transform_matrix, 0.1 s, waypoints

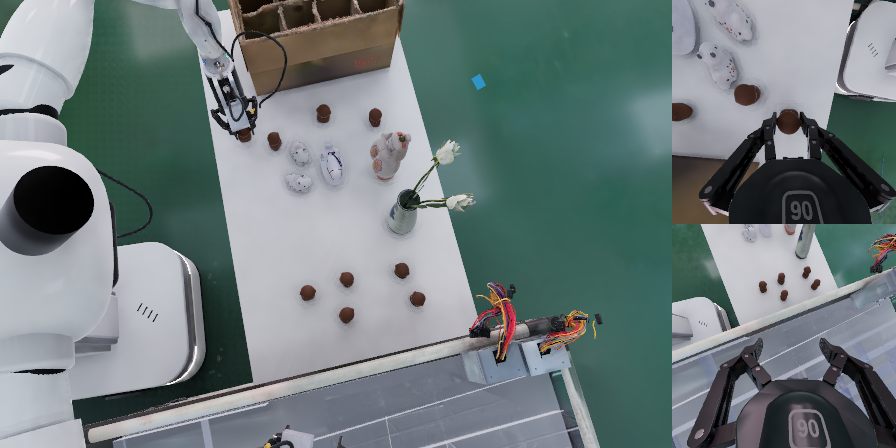R 342 -353 339, 27 44 -85, 94 -32 13, 95. L 243 397 54, 5 -27 -96, -98 -20 1, 40. Camera 404 -215 1333, 4 24 -97, 99 -15 0
right matrix: 0.218 0.938 0.269 0.342 0.837 -0.321 0.444 -0.353 0.503 0.128 -0.855 0.339; gripper: 0.095
left matrix: 0.193 -0.980 0.048 0.243 -0.943 -0.199 -0.266 0.397 0.270 0.006 -0.963 0.054; gripper: 0.040

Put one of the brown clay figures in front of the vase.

right matrix: 0.213 0.941 0.261 0.343 0.840 -0.313 0.443 -0.352 0.499 0.125 -0.858 0.340; gripper: 0.094
left matrix: 0.190 -0.981 0.046 0.240 -0.944 -0.195 -0.265 0.399 0.269 0.007 -0.963 0.057; gripper: 0.000
